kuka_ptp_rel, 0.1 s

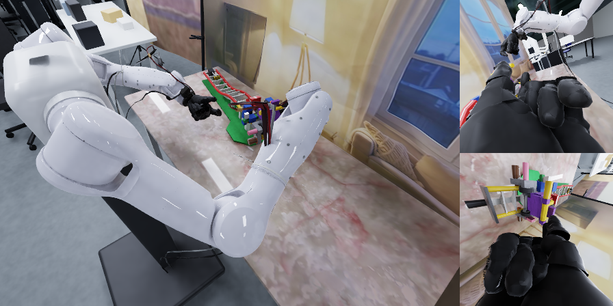R joints -50 -48 67 -90 0 35 45, 562 -164 337, 3 98 -21, -75 16 64, 0, tips -2 -146 171, -6 -157 173, -18 -134 104, -4 -136 98, 14 -135 95. L joints 67 -37 -42 -97 -104 36 -13, 414 52 257, 59 -63 51, -14 -70 -70, 27, tips 10 135 195, 10 172 183, 1 131 108, 14 131 99, 30 132 94. Camera 39 -550 773, 39 54 -75, 81 -59 0

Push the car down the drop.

R: PTP_REL {A1 -5.02, A2 -1.14, A3 3.06, A4 -2.27, A5 1.00, A6 0.28, A7 -4.46}
L: GRIP(29.1)
